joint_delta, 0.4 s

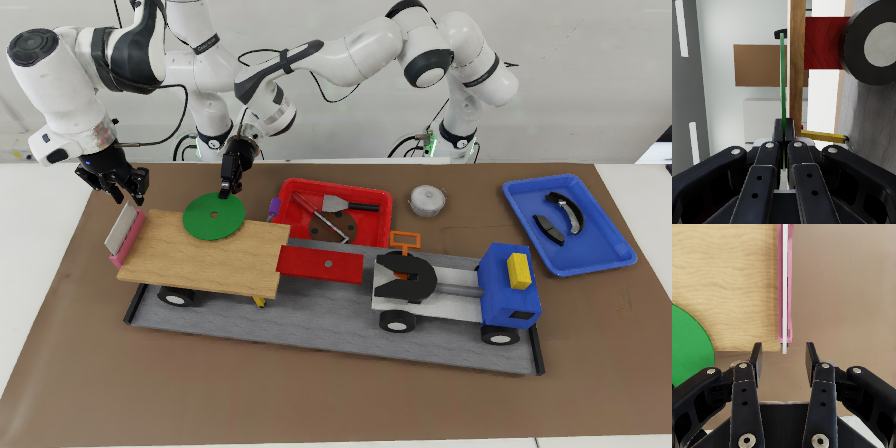R joints -4 -13 -5 -120 -1 108 1, 490 -476 258, 0 0 -100, -15 -99 0, 41. L joints -59 44 -26 -87 121 99 -38, 423 -300 186, 99 -17 1, 0 -1 -100, 4. Camera 1029 -78 907, -58 5 -81, 4 100 3

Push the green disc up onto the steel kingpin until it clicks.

R500500500500496500501499 L502383472317445453446496
